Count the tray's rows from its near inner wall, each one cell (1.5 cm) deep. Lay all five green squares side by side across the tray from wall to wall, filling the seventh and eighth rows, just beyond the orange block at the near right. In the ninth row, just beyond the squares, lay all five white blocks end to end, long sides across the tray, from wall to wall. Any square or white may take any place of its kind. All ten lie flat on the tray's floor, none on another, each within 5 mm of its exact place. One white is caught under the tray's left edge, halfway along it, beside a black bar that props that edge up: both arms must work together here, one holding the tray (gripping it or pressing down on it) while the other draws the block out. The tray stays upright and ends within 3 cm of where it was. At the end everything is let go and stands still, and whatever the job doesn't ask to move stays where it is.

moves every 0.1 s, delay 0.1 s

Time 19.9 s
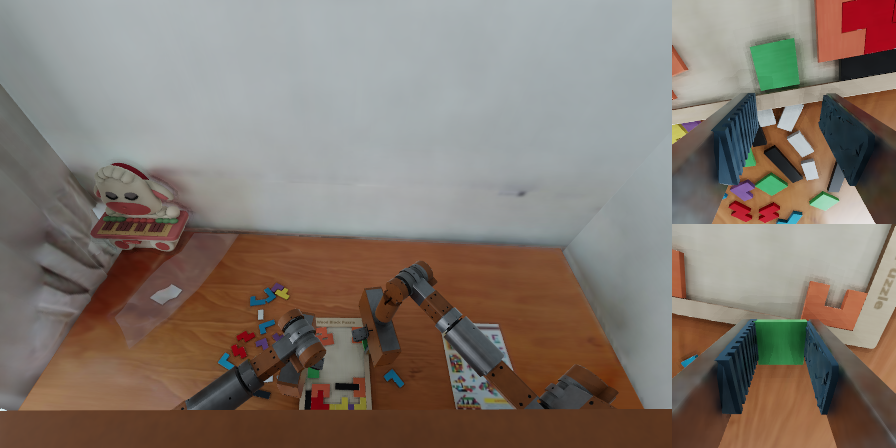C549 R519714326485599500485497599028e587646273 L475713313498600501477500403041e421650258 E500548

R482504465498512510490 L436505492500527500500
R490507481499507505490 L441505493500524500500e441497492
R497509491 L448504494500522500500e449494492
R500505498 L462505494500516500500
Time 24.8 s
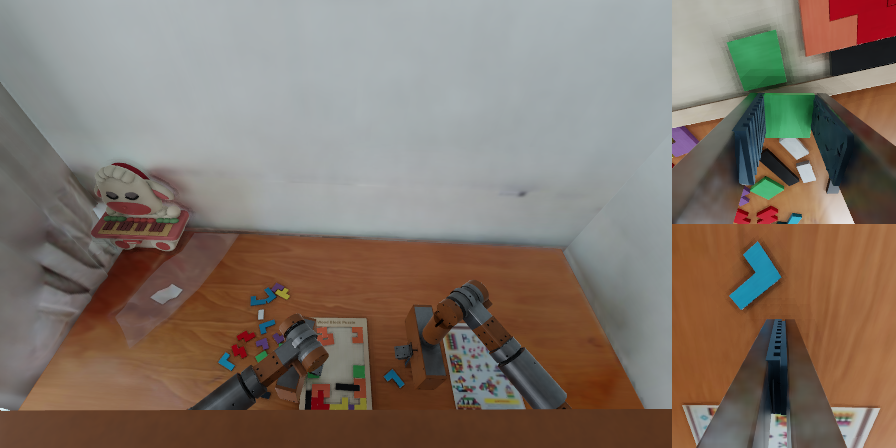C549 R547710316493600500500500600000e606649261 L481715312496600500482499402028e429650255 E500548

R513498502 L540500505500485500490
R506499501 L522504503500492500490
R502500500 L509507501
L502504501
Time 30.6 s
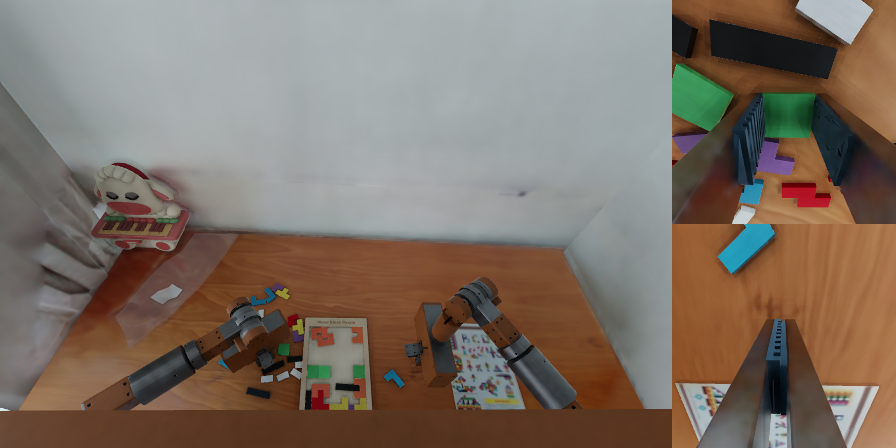C549 R553710317496600501500499600000e609649261 L452721324500600501417500444028e397648268 E500548

L500500500500500500493
L500500500500500500493
L500494500
L500487500
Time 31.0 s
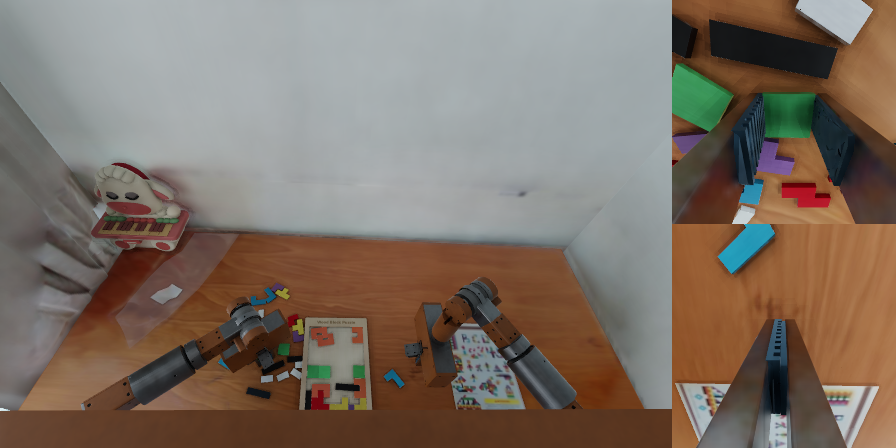C549 R553710317496600501500499600000e609649261 L452721323500600500417500444028e397648268 E500548

L513484498500493500490
L524484496500487500490
L545490493501477500490
L558497491501469501490e566505484
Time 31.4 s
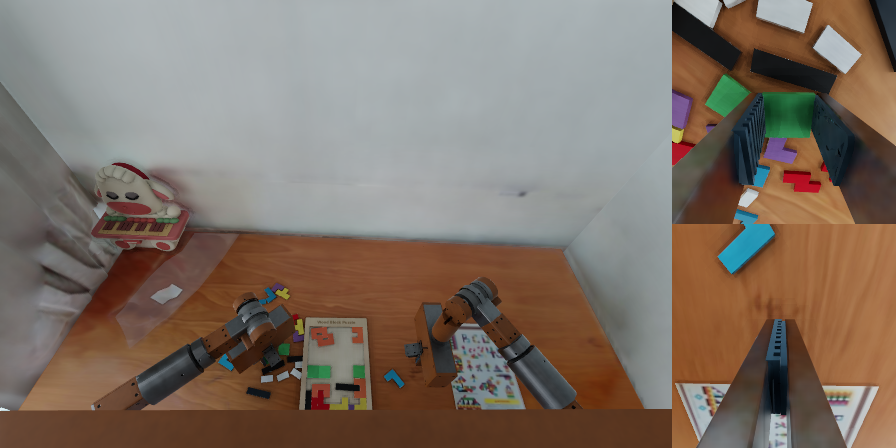C549 R553710317496600501500499600000e609649261 L458715322498600501427499432028e405648267 E500548

L567499487500467500490
L566499487500467499490
L561499488500469499490
L556499489500471500490
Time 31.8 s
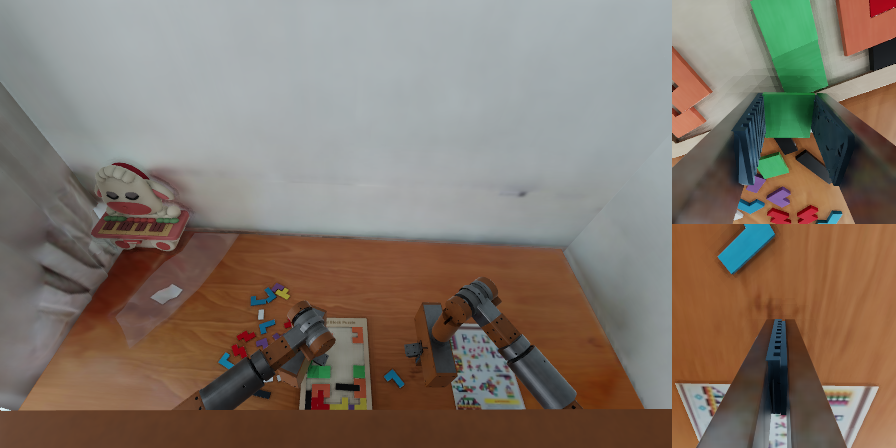C549 R553710317496600501500499600000e609649261 L481715319497600501463500407028e429649261 E500548

L545501492500478500490
L534502494500483500490
L518504497500491500490e509494507
L507507498e496499510
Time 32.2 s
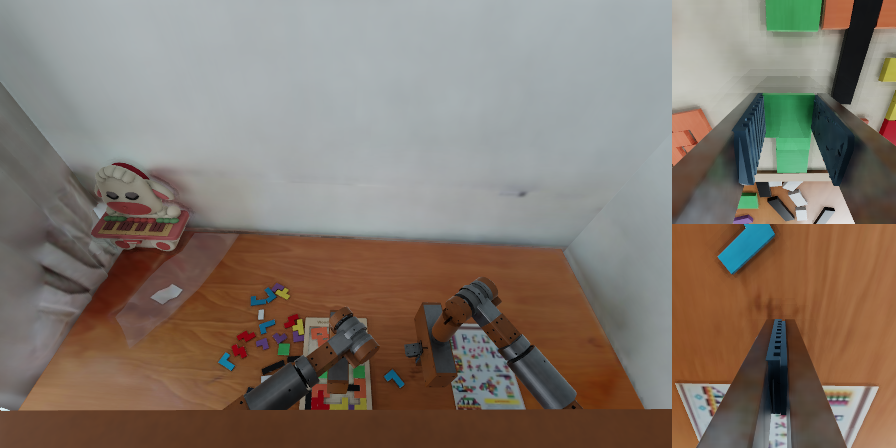C549 R553710317496600501500499600000e609649261 L501716315497600500499500400028e448643258 E500548

L499505501
hold
hold
hold
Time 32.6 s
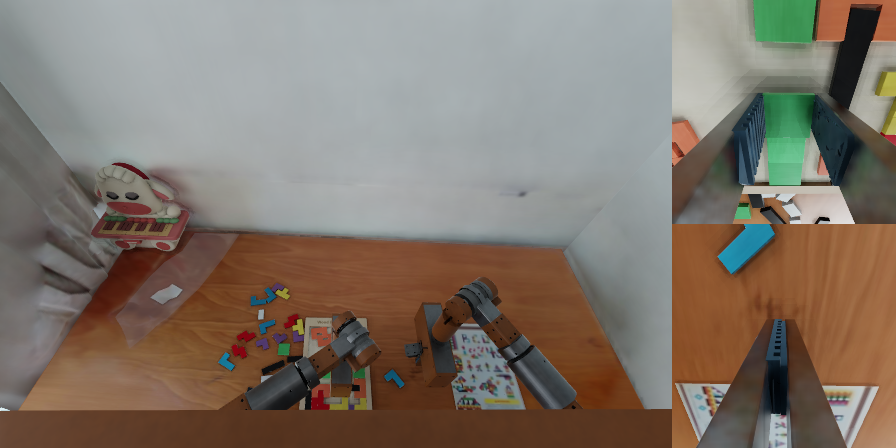C549 R553710317496600501500499600000e609649261 L501718314496600500499500400028e447643260 E500548

L500502501
L500505500
L499504500
L498503500
L497502500e493501506
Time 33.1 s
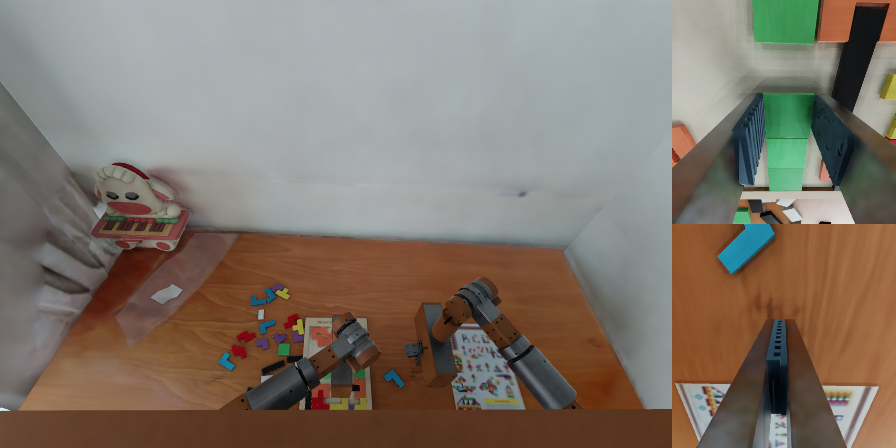C549 R553710317496600501500499600000e609649261 L501719314497600500499500400028e447643260 E500548

L496500500e492502506
L496500502
L499500500
hold
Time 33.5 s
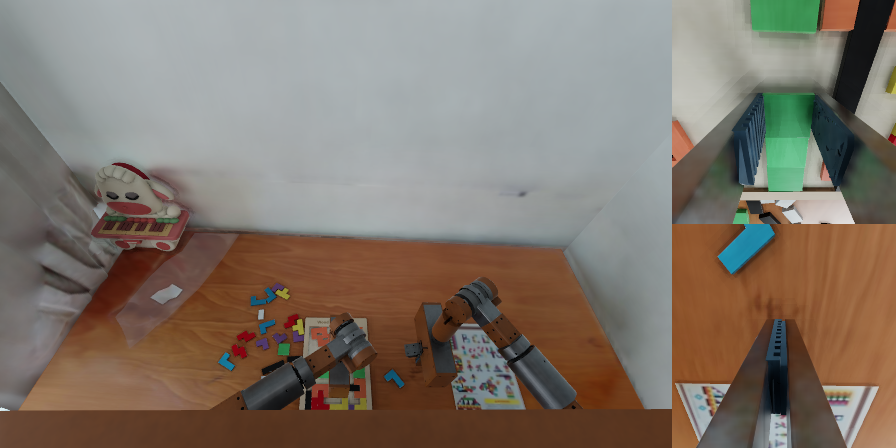C549 R553710317496600501500499600000e609649261 L500719314497600500499500400028e445644261 E500548

hold
hold
hold
L499500500
L497500500
L498500500
hold
hold
hold
L500500499
L500500498
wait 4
L500500500500500500514
